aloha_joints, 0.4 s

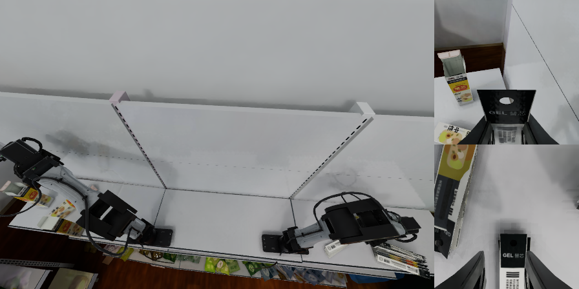R joints -82 96 58 -36 -5 -15, 61 -647 50, 12 -25 -96, -92 -40 -1, 32. L joints 65 79 84 -33 -3 -8, 172 695 352, 33 82 -46, 94 -32 10, 24. Camera -121 -12 882, 62 3 -78, 5 -100 0
[1.134, 1.381, 1.468, -0.573, -0.051, -0.144, 0.24, -1.429, 1.682, 1.009, -0.628, -0.080, -0.259, 0.33]

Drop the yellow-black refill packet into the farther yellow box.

[1.182, 1.526, 1.596, -0.451, -0.166, -0.131, 0.18, -1.436, 1.686, 1.011, -0.628, -0.075, -0.254, 0.32]
